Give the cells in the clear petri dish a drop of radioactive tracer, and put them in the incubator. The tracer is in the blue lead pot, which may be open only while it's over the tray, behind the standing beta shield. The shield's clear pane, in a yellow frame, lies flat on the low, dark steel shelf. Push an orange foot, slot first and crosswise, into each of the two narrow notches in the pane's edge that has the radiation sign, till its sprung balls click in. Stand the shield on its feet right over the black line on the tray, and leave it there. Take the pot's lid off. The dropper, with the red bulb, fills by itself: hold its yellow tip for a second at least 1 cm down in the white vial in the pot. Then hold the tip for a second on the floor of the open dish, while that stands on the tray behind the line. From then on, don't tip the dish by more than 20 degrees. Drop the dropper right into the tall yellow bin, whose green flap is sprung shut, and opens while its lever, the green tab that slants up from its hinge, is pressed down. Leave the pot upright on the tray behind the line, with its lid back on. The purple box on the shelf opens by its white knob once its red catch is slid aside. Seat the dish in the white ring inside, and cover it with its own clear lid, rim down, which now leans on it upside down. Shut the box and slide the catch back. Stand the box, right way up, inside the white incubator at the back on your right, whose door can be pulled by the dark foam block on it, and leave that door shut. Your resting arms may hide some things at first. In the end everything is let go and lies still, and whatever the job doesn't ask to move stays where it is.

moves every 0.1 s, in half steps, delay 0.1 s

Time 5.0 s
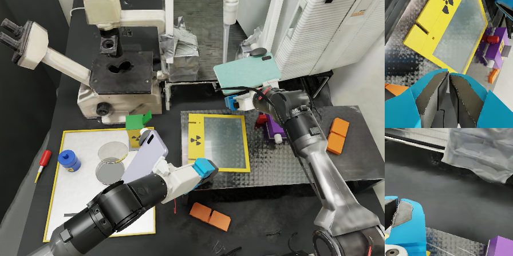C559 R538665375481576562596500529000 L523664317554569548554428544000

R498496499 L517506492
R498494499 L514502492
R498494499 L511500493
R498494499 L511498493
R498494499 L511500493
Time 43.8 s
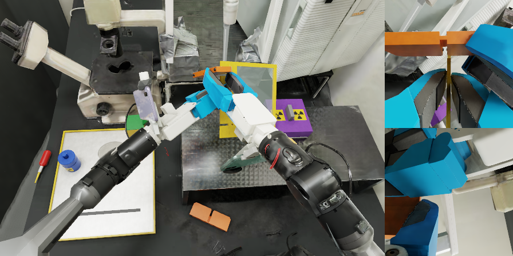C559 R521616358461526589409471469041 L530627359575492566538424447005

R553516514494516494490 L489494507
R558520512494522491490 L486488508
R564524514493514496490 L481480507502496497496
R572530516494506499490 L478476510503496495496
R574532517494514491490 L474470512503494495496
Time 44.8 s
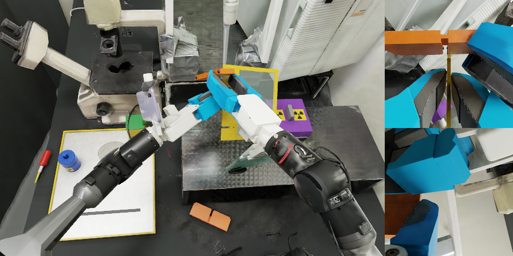C559 R523618358459527587411470467041 L531630359576493565538424448005

R572538516490524489490 L457446516506490490496
R571540518490510496490 L455446517506490490496
R571540518491512492490 L455448517506490490496
R569538517491520488490 L455448517506490490496
R563530515494522491490 L461456514505492491496
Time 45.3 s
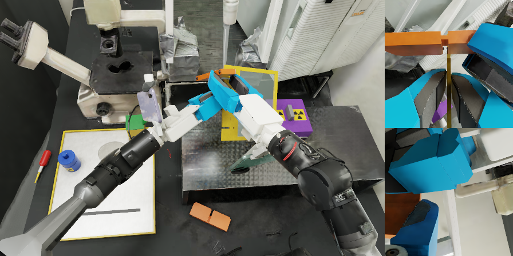C559 R524618358459528587411470467041 L532630358576493565538424448005

R556518516497520493490 L467462512504494493496
R550508514498516496490 L469468512503494495496
R545502514499514497490 L472472511503494495496
R544502513500514496490 L474474512503494495496
R539496512501512498490 L477478511502494497496
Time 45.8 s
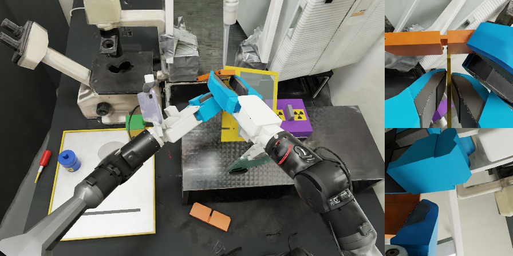C559 R524619358460528587410470469041 L532630358576494565538424448005

R537492513503512499490 L478482510
R533488511503510499490 L480486509501496498496
R535490512503510499490 L480486509
R535492512502510497490 L480484509
R541496513502510497490 L477480511502494497496
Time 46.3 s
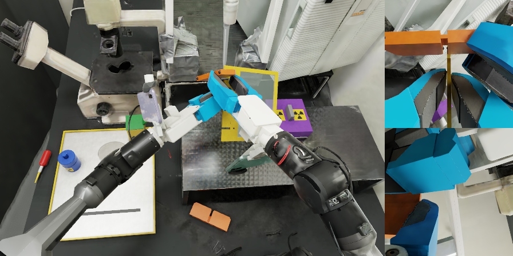C559 R524618358461528588410470469041 L532630358576494565538424448005

R545502514500512496490 L475478510502494497496
R545502514500512496490 L475478510504494498496
R545502514499512497490 L475478510502494497496
R545500514500512496490 L475478510502494497496
R544500513500512496490 L475478510502494497496
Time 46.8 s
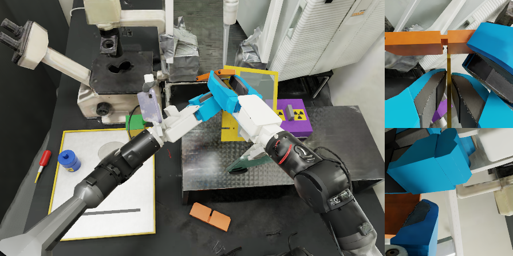C559 R524618358460528587410470468041 L532630358576494565538424448005

R544500513500514496490 L475478510502494497496
R544500513499514497490 L475478510502494497496
R545500514499514497490 L475478510502494497496
R545500514500512496490 L475478510502494497496
R544500513500512496490 L475478510502494497496
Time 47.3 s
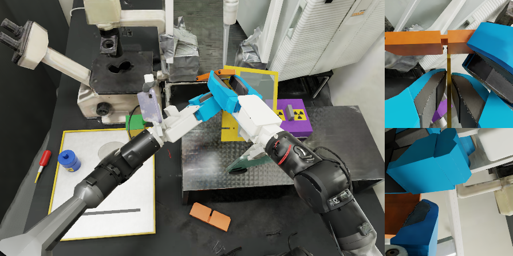C559 R524618358460528588410470469041 L532630358576494565538424448005

R545500514500512496490 L475478510502494497496
R545500514499512497490 L475478510502494497496
R544500513499512497490 L475478510502494497496
R544500513499514497490 L475478510502494497496
R544500513500514496490 L475478510502494497496
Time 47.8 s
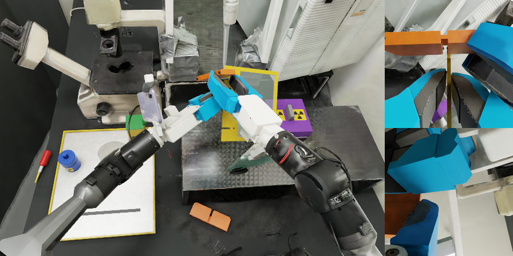C559 R524618358460528587410470468041 L532630358576494565538424448005

R500500500500500500490 L500500500500500500496
hold
R503500502 L497496501
R506500501 L497496501
R506500501 L497496501
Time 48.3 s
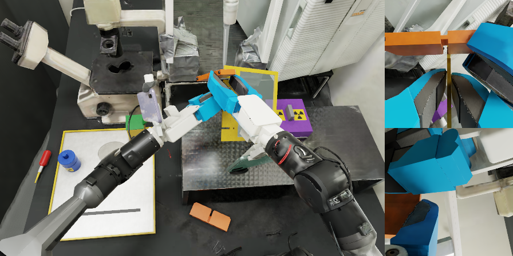C559 R524618358460528588410472468041 L532630358576494565538424448005

R506500501
R497498501
R491496499
R488494497
R485490493495504504490
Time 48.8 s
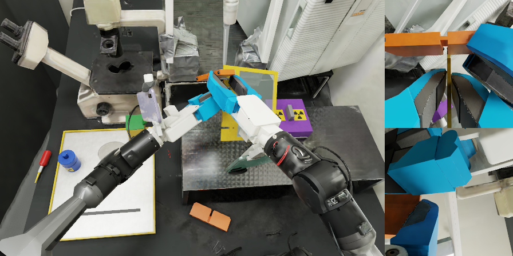C559 R523619358461528588409472468041 L531630359576494565538424448005

R486488489493506507490 L502498497
R492488490493506507490 L505498496
R495488490493506507490 L505502496
R491488488493506507490 L507504497
R494490491494504506490 L507506497
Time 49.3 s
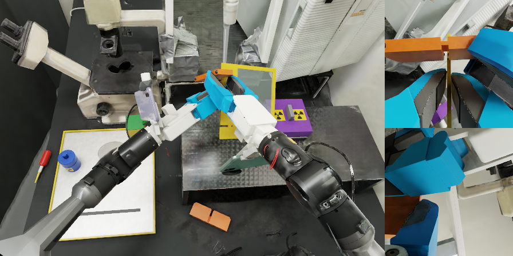C559 R522618357464530588409469473041 L530629359575493566538424448005

R494490494497502505490 L507508497
R494492494 L507508497
R494492494 L507506497
R496492495 L507508497
R496492495 L507508497
R496492495 L507508497
R496492495 L508506495
R493492496 L509508496
R494490494 L507508497
R494492494 L507506497
R496492495 L507506497
R496492495 L508508495
R494492494 L508506495
R494492494 L508508495
R494492494 L507508497
R495492497 L507508497
R495490497499502506490 L508506495
R495488497499504509490 L508506495
